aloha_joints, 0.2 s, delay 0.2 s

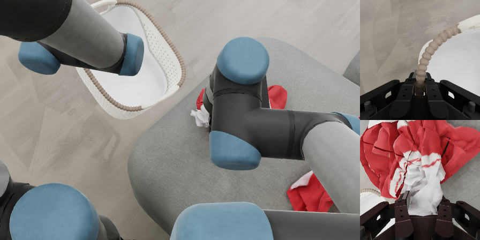R joints -142 -64 110 -148 -83 82, 376 251 46, 8 21 -97, -68 -70 -21, 40. L joints -149 -73 134 -161 -79 -40, 299 638 9, 6 25 -97, 95 -30 -2, 7. Camera 10 -2 812, 36 34 -87, 69 -73 0
[-2.601, -1.275, 2.338, -2.817, -1.384, -0.707, 0.08, -2.483, -1.115, 1.922, -2.577, -1.453, 1.433, 0.47]

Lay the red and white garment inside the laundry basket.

[-2.601, -1.275, 2.338, -2.817, -1.384, -0.707, 0.00, -2.481, -1.114, 1.924, -2.575, -1.462, 1.438, 0.00]
